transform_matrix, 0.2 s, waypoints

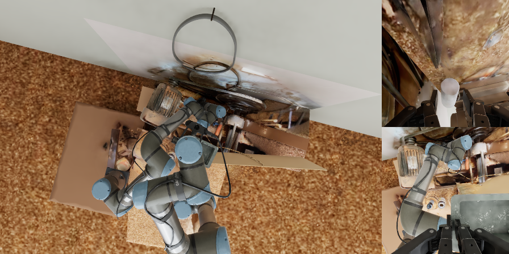R 399 -187 654, 0 1 -100, -21 -98 -1, 8. L 681 -156 39, 13 61 -78, -92 36 13, 47. Camera 443 -186 1488, 4 0 -100, 24 -97 1
right matrix: 0.977 -0.211 -0.004 0.399 -0.211 -0.977 0.008 -0.187 -0.006 -0.007 -1.000 0.654; gripper: 0.008
left matrix: -0.361 -0.924 0.128 0.681 -0.704 0.360 0.612 -0.156 -0.611 0.131 -0.780 0.039; gripper: 0.047

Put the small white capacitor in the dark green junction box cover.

right gripper: 0.000
left matrix: -0.362 -0.924 0.125 0.683 -0.703 0.359 0.614 -0.145 -0.612 0.135 -0.779 0.024
